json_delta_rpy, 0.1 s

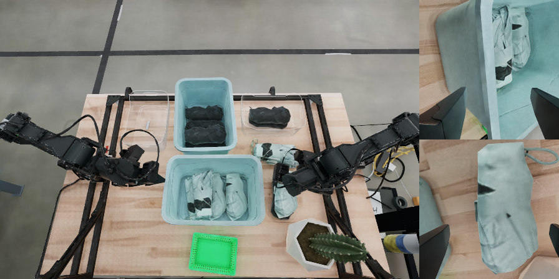R -71 -265 145, 5 14 -99, -22 -96 -15, 80. L -76 186 214, -2 -65 -76, -9 -75 65, 51. Camera -260 7 934, 41 1 -91, 0 -100 -1

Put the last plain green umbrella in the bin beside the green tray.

{"right": {"position": {"x": -0.8, "y": -0.1, "z": -0.5}, "rotation": {"roll": 0.0, "pitch": 0.1, "yaw": -0.1}, "grip": 1.00}, "left": {"position": {"x": -0.8, "y": 1.1, "z": -0.7}, "rotation": {"roll": -0.3, "pitch": 0.1, "yaw": 0.6}, "grip": 0.62}}
